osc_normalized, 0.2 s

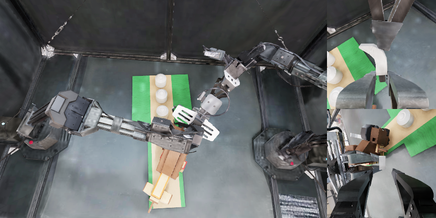R 109 -155 211, -40 59 -70, 71 -28 -65, 33. L 77 -128 173, 73 -26 -63, -46 -87 -16, 14. Camera -260 -17 867, 44 2 -90, 8 -100 1

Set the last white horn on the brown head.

[-0.010, 0.014, -0.013, 0.000, 0.000, 0.000, -0.09, 0.003, 0.002, -0.001, 0.000, 0.000, 0.000, 1.00]
